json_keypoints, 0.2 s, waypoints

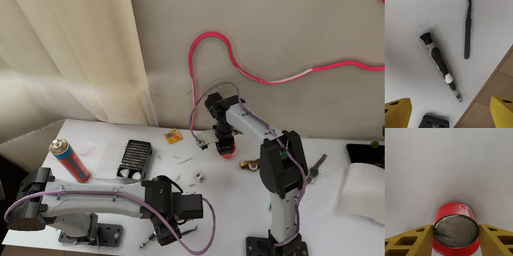R 341 -113 69, -3 -3 -100, 95 32 -4, 39. L 37 53 122, -1 0 -100, -91 -43 1, 70. Camera -95 -19 878, 53 2 -85, 8 -100 2
{"right": {"points": [344.7, -110.1, 188.8, 313.1, -122.8, 70.0, 368.7, -104.0, 67.7]}, "left": {"points": [38.0, 53.6, 242.4, -3.5, 34.2, 122.7, 78.0, 72.5, 122.1]}}

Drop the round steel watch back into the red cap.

{"right": {"points": [348.4, -133.9, 208.3, 323.6, -143.5, 88.3, 374.1, -125.7, 88.4]}, "left": {"points": [37.8, 53.0, 242.1, -3.2, 33.1, 122.3, 77.9, 72.2, 121.9]}}
